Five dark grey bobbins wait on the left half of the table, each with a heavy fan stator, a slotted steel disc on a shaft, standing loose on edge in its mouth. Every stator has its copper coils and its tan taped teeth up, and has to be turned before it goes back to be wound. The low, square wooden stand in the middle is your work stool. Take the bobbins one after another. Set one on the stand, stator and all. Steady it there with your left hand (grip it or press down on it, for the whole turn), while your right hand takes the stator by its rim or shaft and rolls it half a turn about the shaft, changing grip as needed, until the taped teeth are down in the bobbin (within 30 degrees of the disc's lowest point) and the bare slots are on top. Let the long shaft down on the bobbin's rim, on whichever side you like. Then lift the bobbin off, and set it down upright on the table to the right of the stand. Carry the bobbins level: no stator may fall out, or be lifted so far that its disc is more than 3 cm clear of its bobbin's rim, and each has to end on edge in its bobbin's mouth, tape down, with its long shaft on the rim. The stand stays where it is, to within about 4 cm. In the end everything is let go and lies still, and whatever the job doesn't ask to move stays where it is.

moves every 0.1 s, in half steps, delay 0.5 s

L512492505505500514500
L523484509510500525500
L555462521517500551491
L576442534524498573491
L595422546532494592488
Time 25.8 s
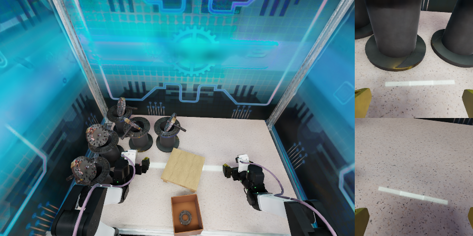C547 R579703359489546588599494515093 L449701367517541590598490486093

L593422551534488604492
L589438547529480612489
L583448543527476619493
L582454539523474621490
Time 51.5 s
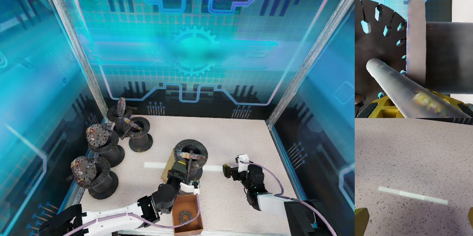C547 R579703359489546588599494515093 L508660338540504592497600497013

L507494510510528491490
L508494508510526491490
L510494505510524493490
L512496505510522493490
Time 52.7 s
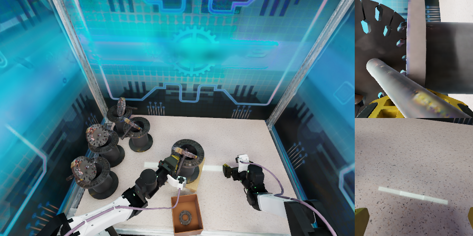C547 R579703359489546588599494515093 L503663345563509577496600493013

L512492503510504493490
L512490503510504491490
L508488504508502492490
L504488502508500494490
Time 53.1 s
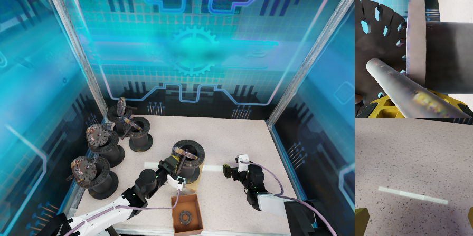C547 R579703359489546588599494515093 L503663344564508576495600493013

L500486502506498494490
L500486502506498494490
L498484502506498494490
L496484502506498494490
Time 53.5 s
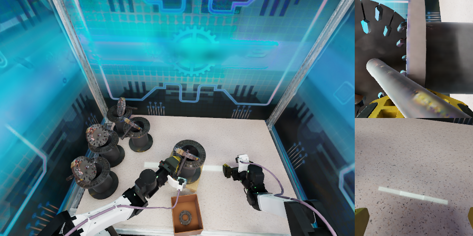C547 R579703359489546588599494515093 L505664344566506575496600495013

L496484502506498494490
L498484502506498494490
L500484502506498494490
L498484502506498496490
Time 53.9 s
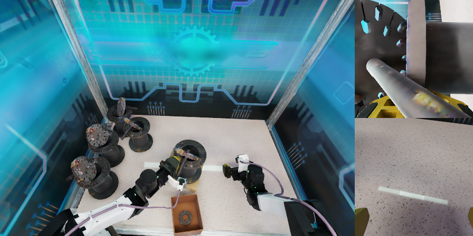C547 R579703359489546588599494515093 L505664344567506574496600496013

L498484502504498496490
L496484502504498496490
L496482504504500496490
L494484506504504496490
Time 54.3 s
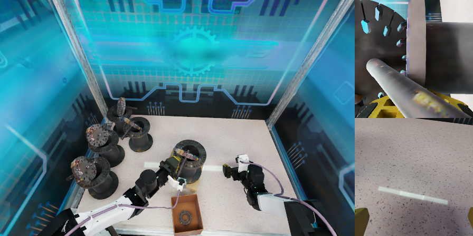C547 R579703359489546588599494515093 L505664344567505574497600496013

L494484506504508496490
L491484511504512496490
L489482513504514496490
L489482515504518496490
L489482517506520496490
L491482519506522496490
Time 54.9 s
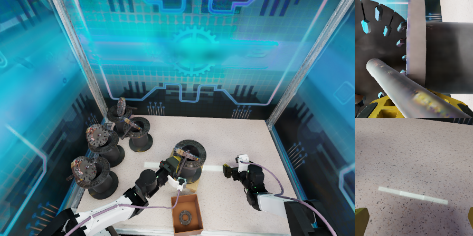C547 R579703359489546588599494515093 L505664344567505574497600496013

L491480521506524496490
L493478520504526496490
L495476522504526498490
L497474522504528498490
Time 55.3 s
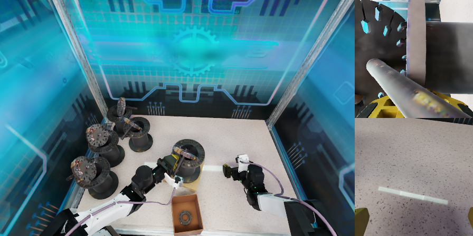C547 R579703359489546588599494515093 L503664346572505569497600495013

L499474520504530498490
L501472518504532498490
L503470516504534496490
L503468516506536496490
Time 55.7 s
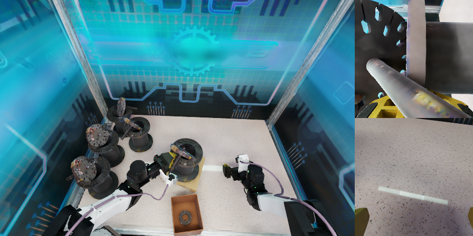C547 R579703359489546588599494515093 L500665349579504561498600496013

L507466512506540496490
L509464510506542496490
R492490500500488496500 L510464505506544496490
R486482501501478490500 L512462501506548496490
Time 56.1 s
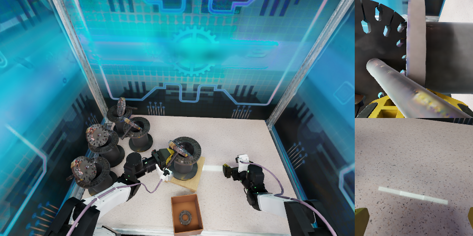C547 R579703359489546588599494515093 L498664353586504551498600495013

R464452500503454484492 L516464497506550496490
R448418505507436478492 L518464493506550496490
R426382504510418471489 L521464487506550496490
R410376495510406467493 L521466485506550498490
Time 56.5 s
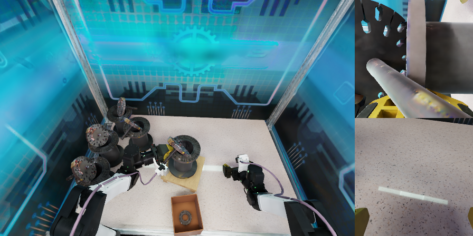C547 R579703359489546588599494515093 L497664357592504538499600494013

R401388478508400463489 L521466485506548498490
R398404464504398464492 L519468487504544498490
R393410452506396466489 L517476487500538498490
R391412446508394467493 L517484487494534500490
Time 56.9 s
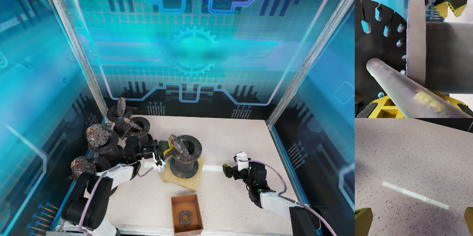C547 R575696360476546585593487533085 L499665359598502520499600494013

R382424443508394467489 L515490489490528503490
R380440437508394469493 L516492493488524505490
R382450431510394473490 L516492497484520505490
R385452427515396475493 L516494501482514505490
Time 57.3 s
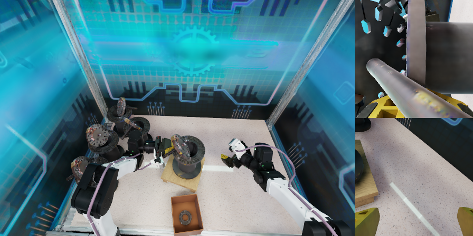C547 R563673363449544574567467566071 L502662359600500500500600500013

R391464426515402481490 L512504505478508505490
R399474424515408485494 L509512510474502506490
R416492427509420489493 L509516514474498506490
R430502432506432492500 L509518517472496506490
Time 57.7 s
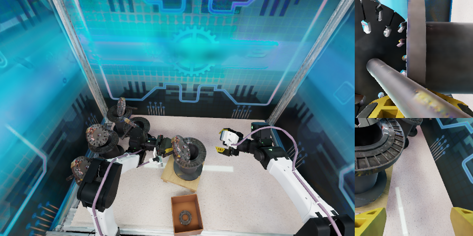C547 R547654362427547550522448582058 L504661357599499485502600506013

R448512441500446496500 L509518517470494506490
R461518448496456498500 L509520519468492508490
R477516457492470500500 L509520521466490508490
R486514463488480501500 L509524523466488508490
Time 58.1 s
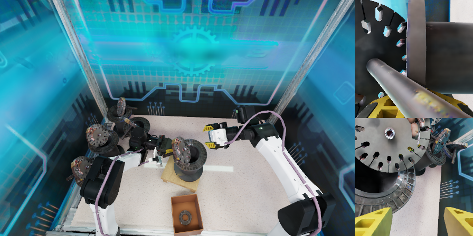C547 R530644358417551522479434573047 L504661355597500477503600509013

R492508466486486503500 L509526523464488508490
R490504471486490503500 L509528523464488508490
R490504473486490505500 L509528521464488508490
R490504475484492505500 L509528521464488508490
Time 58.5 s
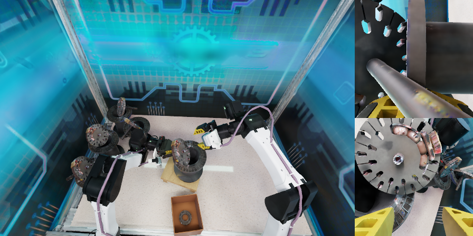C547 R522644355415553506460430559044 L504663354597500475503599512013

R491504479486492503500 L509528523464488508490
R495504484488496503500 L509528521464488508490
R497504490492498500500 L509528523464488508490
R502502494 L509528521464490508490
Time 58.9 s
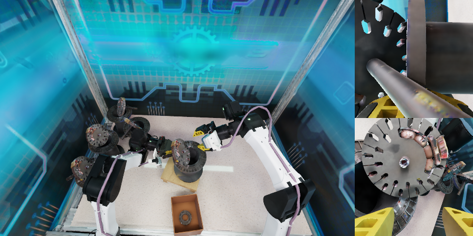C547 R522645353416554503457430557044 L504663354597500475503599512013

R502504498 L509526519466490506490
L507524514470492506490
L505522510472496506490
L502520506476498505490
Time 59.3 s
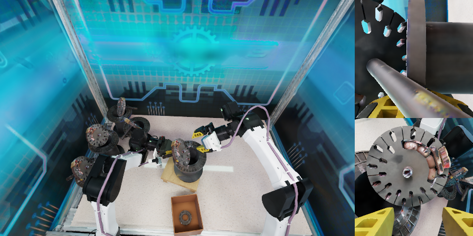C547 R520645351415552498457432559044 L504663354597500475503599511013

L502518500480502505490
L500514496484504505490
L500512492486504505490
L500510492488506505490
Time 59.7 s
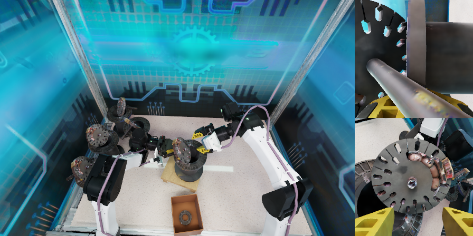C547 R521645350415552497457433560044 L505664357598499479502600507013

L499510490492506504490
L499506488496508502490
L499506488494508502490
L497506488496506502490
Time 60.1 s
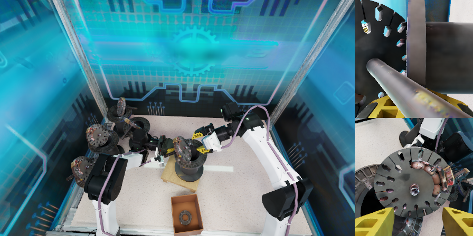C547 R521645350415552497457433560044 L505665358598499482502600502013

L497506490496506502490
L497506490496504502490
L499504490496504502490
L497504490496504502490
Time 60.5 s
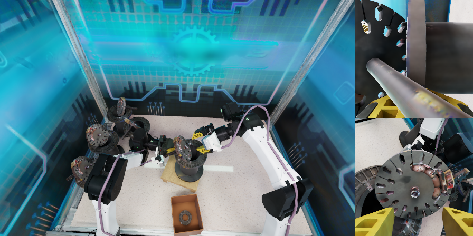C547 R521645350415552497457433560044 L506666359598499483501600499013

L497504490496504502490
L498504492496504502490
L498504492496504502490
L498504492
L498504492
L498504492
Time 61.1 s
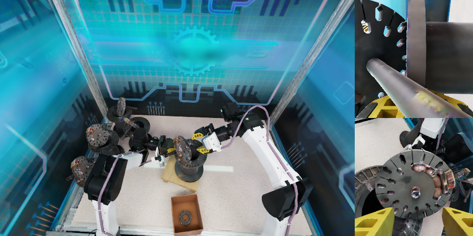C547 R521645350415552496456433560044 L506666359598499483501600499013

L498504494
L498504494
L498504494
L498504494
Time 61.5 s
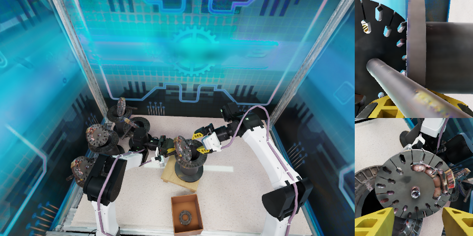C547 R521645350415552496456433560044 L506666358598499483501600499013

L498504494
R494506504500500496500 L498504494
R490514507502500492500 L498504494
R479522509503498490500 L498504494
R469528514505496488500 L498504494
R467526514508496492500 L500504492
R469520514512496493500 L498504494
R477510513514496497500 L498504494
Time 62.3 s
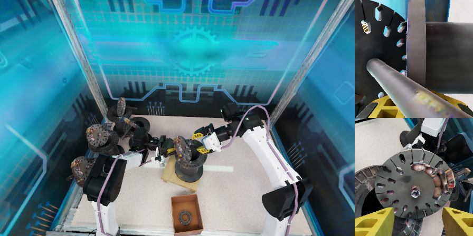C547 R521645350415553496456433560044 L506666358598499483500600499013

R481508513512498499500 L500504492
R487508513510498499500 L500504494
R491508513508500500500 L498504494
R493504510506500502500 L498504494
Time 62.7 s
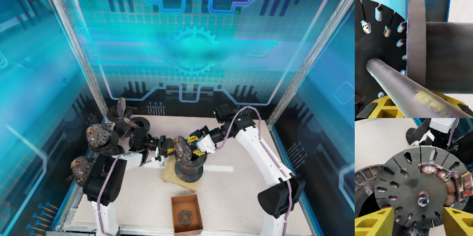C547 R516651350418557494451436559044 L506666358598499483500600499013

R492502508 L500504492
R494500508 L500504492
R494496508 L500504494
R494496506 L500504494
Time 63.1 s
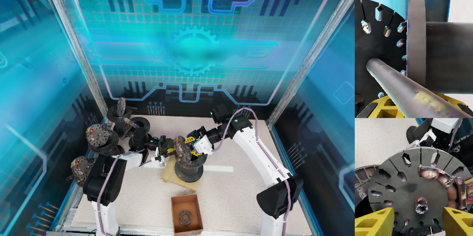C547 R514652351419558495449435556044 L506666358598499483500600499013

R496498504 L500504494
L500504494
L500504494
L498504494
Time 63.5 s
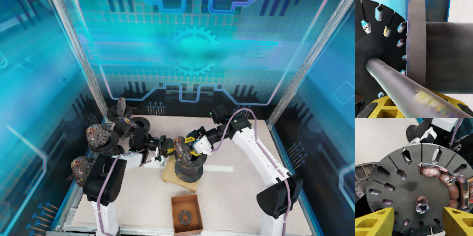C547 R514652351419558495449434556044 L506666358598499483500600499013

L498504494
L500504494
R494506500504496500500 L500504494
R488512499510492499500 L498502494
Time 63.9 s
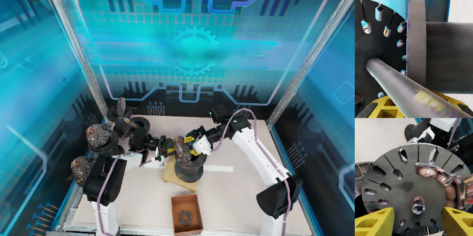C547 R513652352419558496450433554044 L506666358598499483500600499013

R484514499514490499493 L500504494
R484516499514490499493 L500504494
R490512501512492499488 L498504494
R494508502512492499492 L500502494
R496506502508494500490 L500502494
R498506500506496500494 L498502494
R498506500 L500502494
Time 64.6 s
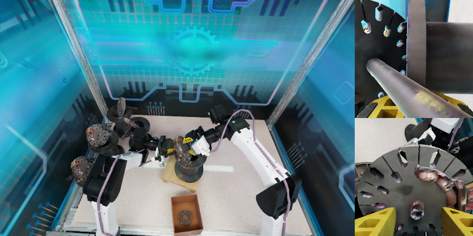C547 R512653351419558496448431551040 L506666358598499483500600499013

R498506500 L500504494
R500506498 L498502494
R500506498 L500502494
R500504498500498500476 L500502494
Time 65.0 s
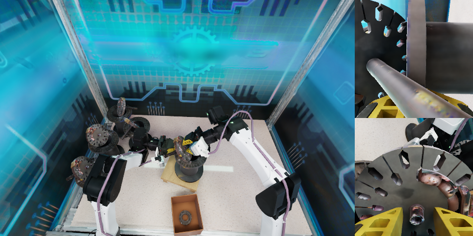C547 R511653352419558496447429547026 L506666358598499483500600499013

R500504498500498500476 L500502494
R500502498500500500488 L500502494
R500502498500500500488 L500502494
R500502498500500500488 L500502494
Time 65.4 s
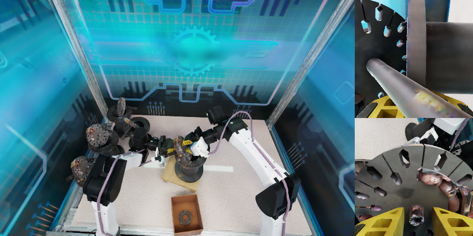C547 R510654352419558496447429546025 L506666358599499483500600499013

R510494499500500506490 L500502494
R520486499499500510490 L500502494
R528480500499500514490 L500502494
R534472498499498518490 L500502494
R534472496499500516490 L500502494
R532470496499502512490 L498502494
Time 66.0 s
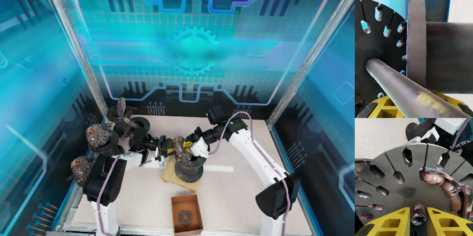C547 R510654352419558496447429545014 L506666358599499483500600499013

R526470496482512507490 L498502494
R526470496466524504490 L500502494
R524470497434542502490 L500502494
R524470497406558500490 L498502494
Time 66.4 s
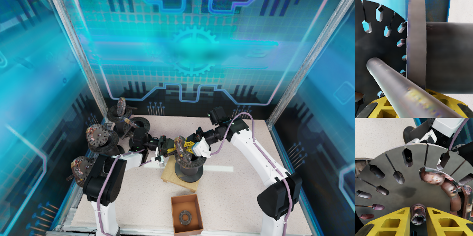C547 R512654352416554494450426545014 L506666358599499483500600499013

R524470497382572497490 L500502494
R524468499368580498490 L500502496
R522468499362584496490 L500502496
R522468499358586496490 L500502496
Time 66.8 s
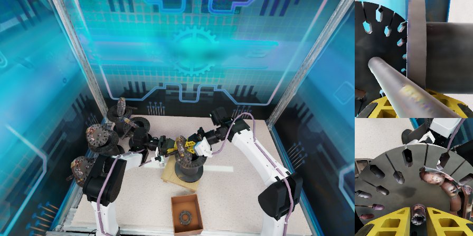C547 R512654352415552494453428550014 L506666358598499483500600499013

R522470499356588497490 L500502496
R522470499356588497490 L498502496
R522470501355588495490 L498502496
R522470501357588494490 L498502496
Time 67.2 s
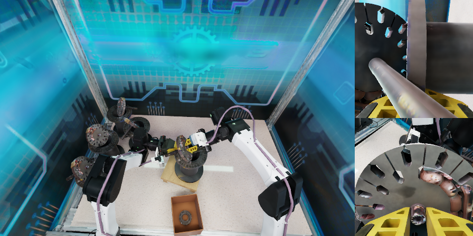C547 R512654351415552493472465589014 L506666358598500483500600499013

R522468503357588494490 L500502496
R522470505357588494490 L498502496
R522470505363584494490 L500502496
R520470505370582496490 L500502494
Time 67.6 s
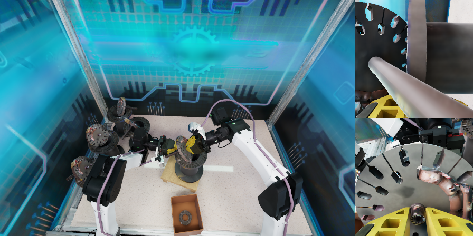C547 R512654351414551492509529595013 L506666358598500483500600499013

R518470505392570496490 L500502494
R518470507412558499490 L500502494
R516478507442540503490 L500502496
R516486507464528506490 L500502496
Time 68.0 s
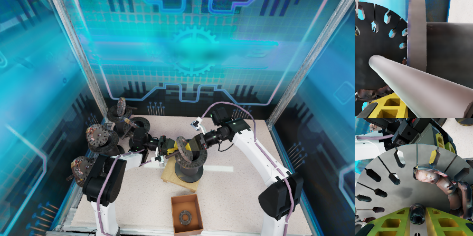C547 R512653350414551492541577549013 L506666358599500483500600498013

R514490507480518507490 L500498496
R514496507488514509490 L500496496
R515498509490512507490 L500492496
R513502509490510505490 L500490498
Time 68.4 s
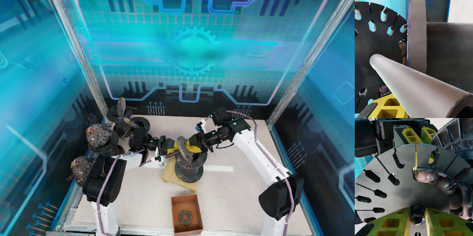C547 R513653350414551492551586494013 L505666358598500483500600498013

R511502509490510503490 L500490498
R511502509492510500490 L500490498
R511502509492510498490 L500490498
R511502509492508498490 L500490498
